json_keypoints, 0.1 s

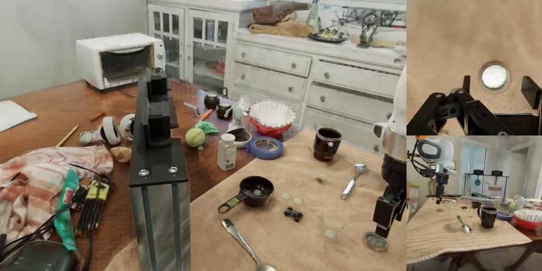R 275 -29 61, -12 2 -99, 31 95 -1, 66. Camera 390 516 500, 45 -73 -51, -84 -54 2
{"arm": {"points": [288.9, -32.2, 179.8, 261.5, -70.0, 61.2, 288.1, 11.5, 60.1]}}

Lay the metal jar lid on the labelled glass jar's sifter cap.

{"arm": {"points": [289.9, -29.3, 167.7, 265.2, -66.6, 48.3, 291.5, 14.9, 48.2]}}
